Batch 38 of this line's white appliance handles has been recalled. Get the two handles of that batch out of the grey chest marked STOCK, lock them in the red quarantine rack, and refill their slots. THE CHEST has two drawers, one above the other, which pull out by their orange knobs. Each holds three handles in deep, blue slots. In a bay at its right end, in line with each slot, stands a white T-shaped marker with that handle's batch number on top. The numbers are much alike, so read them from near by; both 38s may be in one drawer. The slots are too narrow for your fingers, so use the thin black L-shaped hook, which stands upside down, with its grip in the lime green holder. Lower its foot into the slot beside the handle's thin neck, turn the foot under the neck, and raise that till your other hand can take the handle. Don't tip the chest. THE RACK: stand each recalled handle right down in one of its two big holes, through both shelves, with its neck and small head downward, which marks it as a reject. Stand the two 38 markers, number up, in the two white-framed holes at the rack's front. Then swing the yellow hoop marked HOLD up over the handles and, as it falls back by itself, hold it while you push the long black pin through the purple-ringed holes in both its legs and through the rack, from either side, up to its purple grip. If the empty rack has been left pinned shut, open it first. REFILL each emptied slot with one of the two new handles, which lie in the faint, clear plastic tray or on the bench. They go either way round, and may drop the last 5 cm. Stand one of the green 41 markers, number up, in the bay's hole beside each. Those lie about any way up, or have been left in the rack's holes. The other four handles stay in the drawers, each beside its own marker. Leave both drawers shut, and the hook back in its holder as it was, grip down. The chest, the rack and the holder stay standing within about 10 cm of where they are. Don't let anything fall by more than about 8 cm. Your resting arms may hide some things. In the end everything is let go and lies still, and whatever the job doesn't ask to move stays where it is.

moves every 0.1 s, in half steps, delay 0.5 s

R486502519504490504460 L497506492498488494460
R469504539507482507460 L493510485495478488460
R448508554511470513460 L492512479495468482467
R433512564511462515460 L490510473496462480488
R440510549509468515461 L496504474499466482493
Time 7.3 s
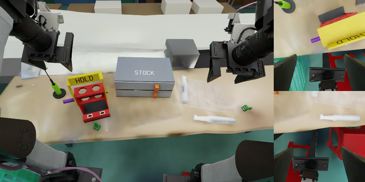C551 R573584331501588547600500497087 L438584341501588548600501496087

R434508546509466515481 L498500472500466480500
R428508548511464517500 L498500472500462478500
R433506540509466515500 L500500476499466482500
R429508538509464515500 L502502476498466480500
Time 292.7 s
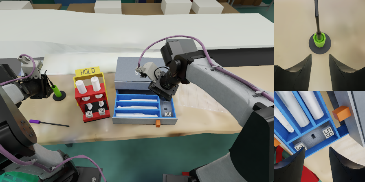C551 R536625345477590536549479585043 L402632357503556583600501496031

R602526498516552497500
R602524496516552499500
R602524496516554499500
R602524494518554500500
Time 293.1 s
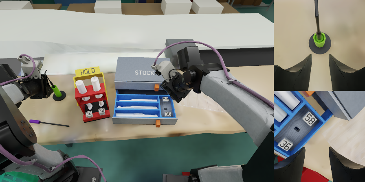C551 R549625347486584553568469567043 L402632357503556583600501496031

R602528492516554501500
R601528490516554501500
R601528490516554501500
R601528488516554503500
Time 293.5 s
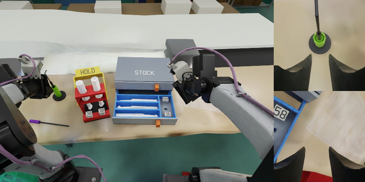C551 R562627349498575566582463544043 L402632357503556583600501496031

R601526488516554503500
R601528486516554505500
R601534486514554505500
R601544482511554507500
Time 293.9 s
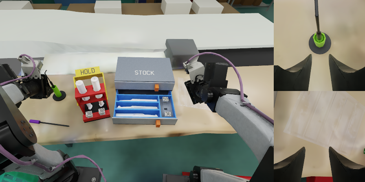C551 R578628350516564575591461514043 L402632357503556583600501496031

R599548480511554507500
R599544480513556507500
R599544480515556507500
R598546478515556509500
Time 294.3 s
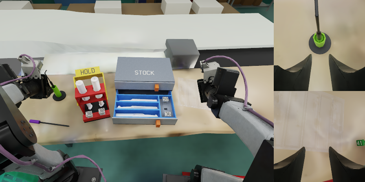C551 R590627352531553579592462490043 L402632357503556583600501496031

R598548474513556509500
R598546472515556511500
R598542474517558509500
R600536478519558508500
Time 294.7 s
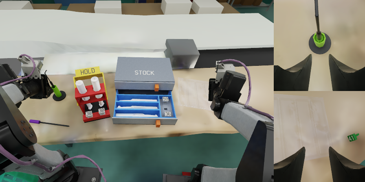C551 R603628353547543577588468464043 L402632357503556583600501496031

R603528481521558508500
R607516485525558506500
R607510487526558504500
R605514485526558504500
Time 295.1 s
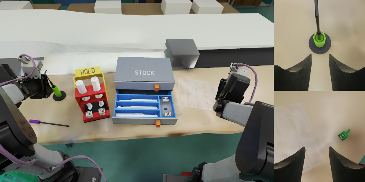C551 R616631353563536569578477442043 L402632357503556583600501496031

R601516484524558504500
R577514482518546502500
R569518480516542503500
R565524481514538501500
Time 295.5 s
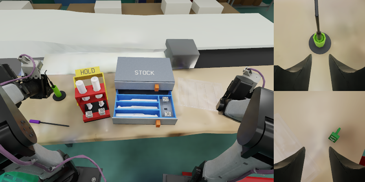C551 R629635353576532556562487423043 L402632357503556583600501496031

R565528481514536501500
R556530479510532501500
R545530480506526500500
R535528481504522500500
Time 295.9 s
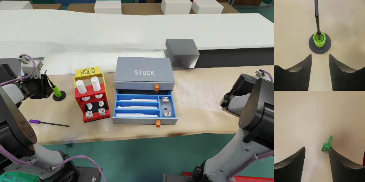C551 R640636353586529543545498411043 L402632357503556583600501496031

R529532482500518500500
R527532482500516500500
R527532482500516498500
R527534482498516498500
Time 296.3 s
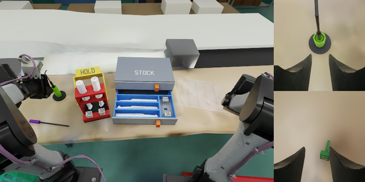C551 R646638353590527535535505407043 L402632357503556583600501496031

R524534478496514500500
R524528478496514500500
R524520480498514500500
R522520480498514500500
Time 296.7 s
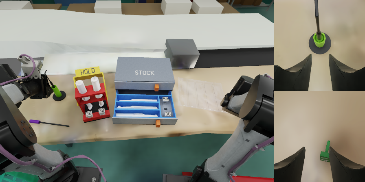C551 R647641354590526534533507406043 L402632357503556583600501496031

R522520480498514500500
R522520480496514500500
R519516482498510498500
R513506489500506498500
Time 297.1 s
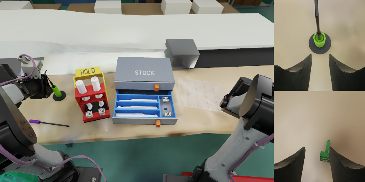C551 R648643354591526533532508406043 L402632357503556583600501496031

R506502496
hold
hold
hold
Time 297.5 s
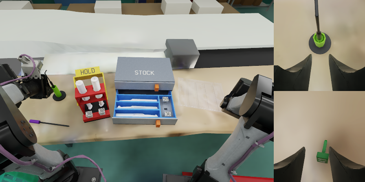C551 R649645352592527530529507405043 L402632357503556583600501496031

hold
hold
hold
R496502498496508504500
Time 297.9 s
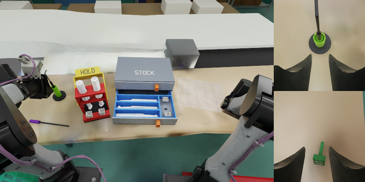C551 R651645351593526527527507404043 L402632357503556583600501496031

R492504497493516509500
R489502493495526512500
R486496495499532510500
R484498503502526506500
R490502505506518501500
R494508500504510502500
R492516501
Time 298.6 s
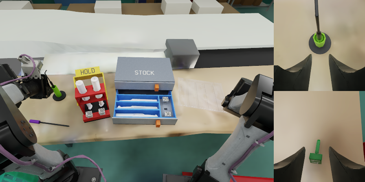C551 R651647349592532521521502402043 L402632357503556583600501496031

R492516503
R492516505500500502500
R492516505
R492516505500498502500
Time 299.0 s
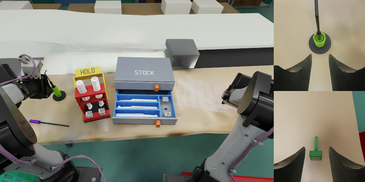C551 R650648349593537509509501400043 L402632357503556583600501496031

R495516506
R495512506
R493508507
R493504507
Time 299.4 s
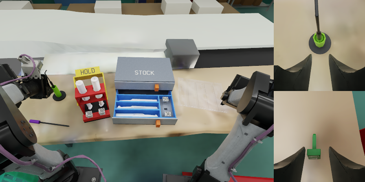C551 R650651348592537508508500400043 L402632357503556583600501496031

R495502506
R495502506
R493502507
R492502505
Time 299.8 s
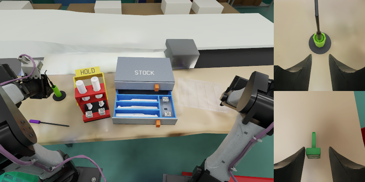C551 R650653348592538508508499400043 L402632357503556583600501496031

R494502504
R494502504
R494504502
R494504502
R496504500
R498504498
R500504498
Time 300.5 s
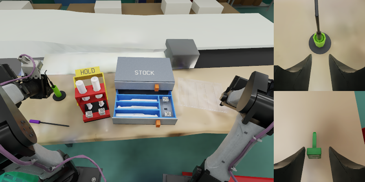C551 R650653349592538508508500400043 L402632357503556583600501496031

R500504496
R500502496
R500502496
R500502496
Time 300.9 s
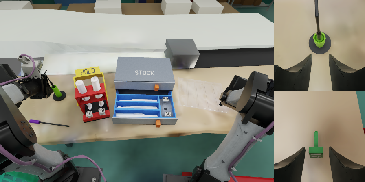C551 R649653349592538509509501400043 L402632357503556583600501496031

R500502496
R500502496
R500502496498500500460
R500502496498500500460
R500502496498500500478
R500502498498500500477
R500502498498500500477
R498478500502500498490
R494454504505500494490
R494434504507502493490
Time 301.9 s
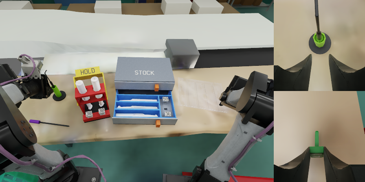C551 R649653349592538509509501400023 L402632357503556583600501496031

R496416504507502491490
R485402517512498497490
R474400530514492505490
R454414552519486514490
R444426573530482520490
R448438573532484517490
R441444567532484519490
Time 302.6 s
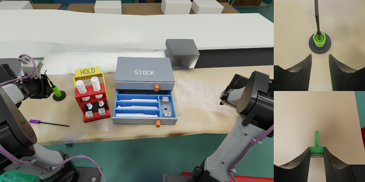C551 R647650348592539509510499401023 L402632357503556583600501496031

R435444562530486524490
R439438559530488522490
R435430560532488523490
R428430552530490528490
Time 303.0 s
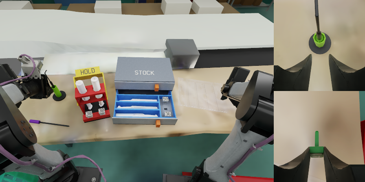C551 R637646352584551515518500402023 L402632357503556583600501496031

R430432548528492526490
R426428546528492528490
R421430539526494528490
R423430537526496528490
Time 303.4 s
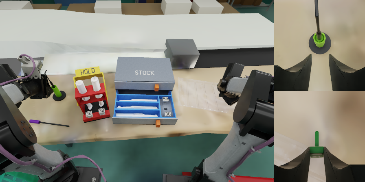C551 R627646355575562521524505403023 L402632357503556583600501496031

R420428533524498528490
R418428525523498530490
R419428521521500530490
R419424517521500530490
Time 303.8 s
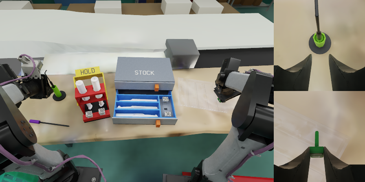C551 R615645357563574526527511404023 L402632357503556583600501496031

R419424513519502533490
R416424509517502533490
R416424505517504531490
R416424499515506531490
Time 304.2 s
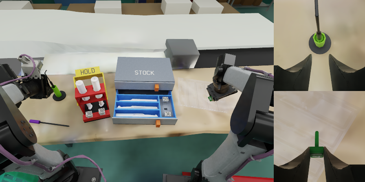C551 R599641356546584527526516405023 L402632357503556583600501496031

R417424495513506531490
R444432507516506523490
R442438505512508523490
R431442496506508526490
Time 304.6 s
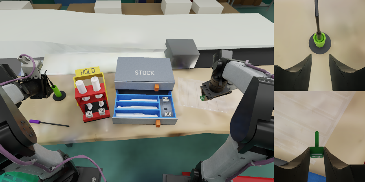C551 R586637352531592525522518404023 L402632357503556583600501496031

R423440492506508528490
R418444499507510532490
R414450499503512534490
R420458505502512530490
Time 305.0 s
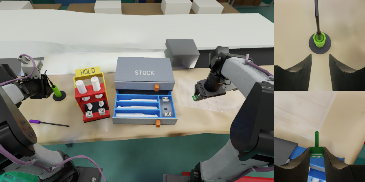C551 R576633348520595522518519403023 L402632357503556583600501496031

R418470509499514530490
R416482509495514531490
R423490510492514529490
R439504511492512523490
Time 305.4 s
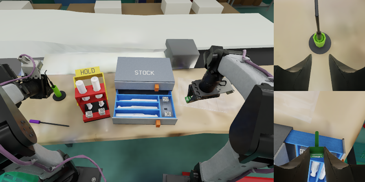C551 R563630343505599514511513402023 L402632357503556583600501496031

R455510512496512518490
R467514509497510514490
R472518504497508510490
R478516500495504508490
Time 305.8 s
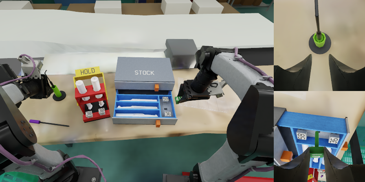C551 R553630342493599509506510401023 L402632357503556583600501496031

R484514501497502506490
R490514501
R490514501
R492516501
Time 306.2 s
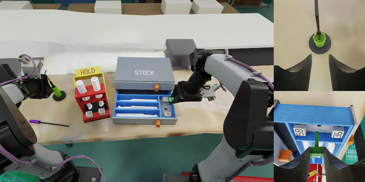C551 R547633343486599506501506400023 L402632357503556583600501496031

R492516501
R492514501
R492508499
R492502501
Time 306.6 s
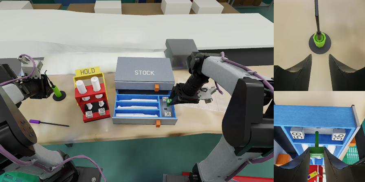C551 R545636343484599505500505400023 L402632357503556583600501496031

R492498501
R492498503
R492498503
R492498503
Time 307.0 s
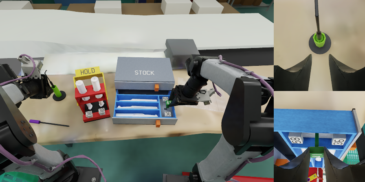C551 R545639343484599504499504400023 L402632357503556583600501496031

R494498502
R496498502
hold
hold
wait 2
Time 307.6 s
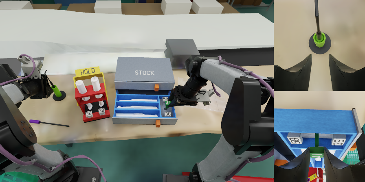C551 R544639343484599504499504400023 L402632357503556583600501496031

R498500504
R496502504
R498508502498500500490
R500512500496500500490
R502516500494500500490
R500518500494500500490
R502510500
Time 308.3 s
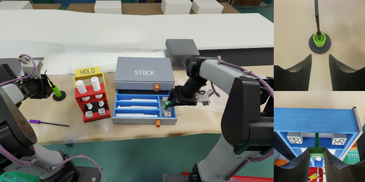C551 R544639343483598504499504400023 L402632357503556583600501496031

R502510500496500500490
R502512500
R502512500
R502512500496500500490
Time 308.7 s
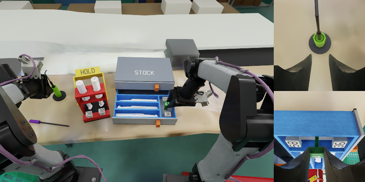C551 R544642343483599501499501400023 L402632357503556583600501496031

R502514500494500500490
R502514500
R502506500
hold
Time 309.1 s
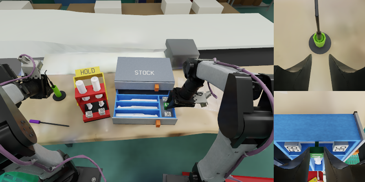C551 R544644343483599500499499400023 L402632357503556583600501496031

hold
hold
R500498500500500500518
R500498502500500500518
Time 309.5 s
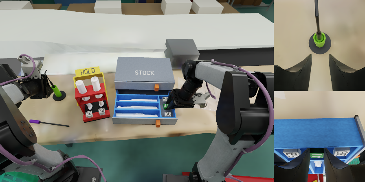C551 R544646343483599497499497400023 L402632357503556583600501496031

R500498502500500500515
hold
hold
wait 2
R505464514512502499500
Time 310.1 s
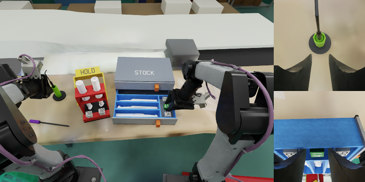C551 R543646343483598497499497400040 L402632357503556583600501496031

R510432527524502500500
R507408513526498496500
R501392494523494492500
R503414464517486485460
R505442441512478475460
R507468439508478473482
R508492433503474468500
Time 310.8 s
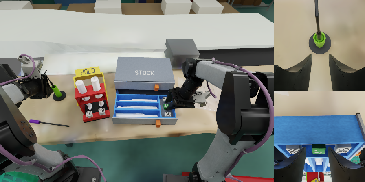C551 R543643344483598500499500400040 L402632357503556583600501496031

R506512425497472462500
R500524426496468456500
R499528436500468454500
R499530446504470453500
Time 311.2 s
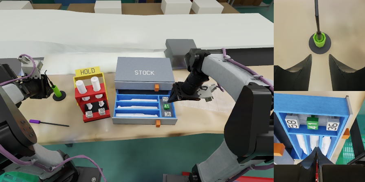C551 R542629339487599506505506400000 L402632357503556583600501496031

R502530452508470453500
R505524461514472455500
R505518469518474456500
R506514479525474458500
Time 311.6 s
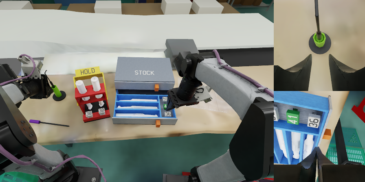C551 R539630328502600503523503403000 L402632357503556583600501496031

R507512483527474460500
R509506485529472461500
R507502489531472463500
R505498492535472467500
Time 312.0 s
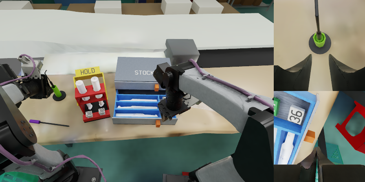C551 R535636318523597507544496411000 L402632357503556583600501496031

R505496494538472469500
R504494498540472471500
R500492504542472472500
R493498513542470474500
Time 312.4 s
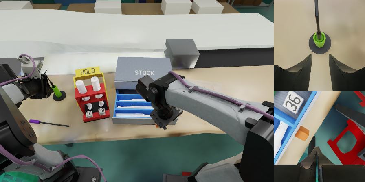C551 R532638315535591520558495419000 L402632357503556583600501496031

R488504521542470476500
R488512529540472479500
R493520531534476477500
R500520526528480476500
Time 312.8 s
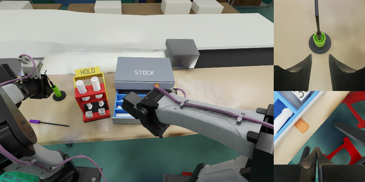C551 R529639311541582539572496431000 L402632357503556583600501496031

R508512519522484476500
R511508517518488478500
R511508517517490483500
R509510515515490483500
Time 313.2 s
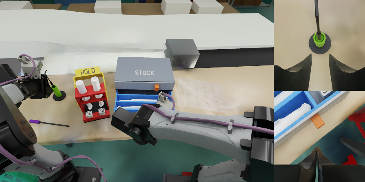C551 R522642314537569562583505445000 L402632357503556583600501496031

R511510511515492483500
R511510511513492483500
R511510511513492485500
R511508509513492487500
